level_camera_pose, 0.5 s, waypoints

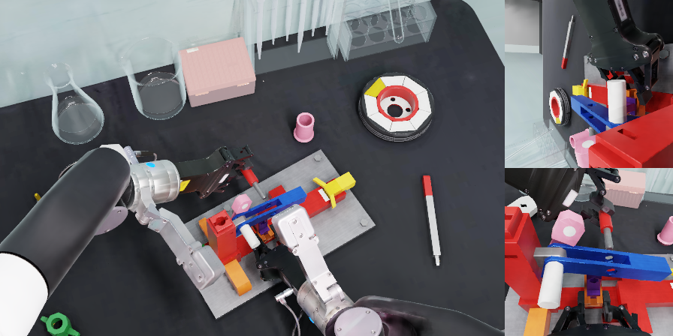R 24 1045 388, -45 50 75, 86 0 51, 22. L -18 985 476, 71 57 41, -49 82 -28, 13. Camera 1089, 0 90 44, 100 0 0
R506761347455550575586500551022 L496746369571557541451582472013

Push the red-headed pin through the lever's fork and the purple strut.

R507761348456550574586500551000 L495746369571557541451582471000
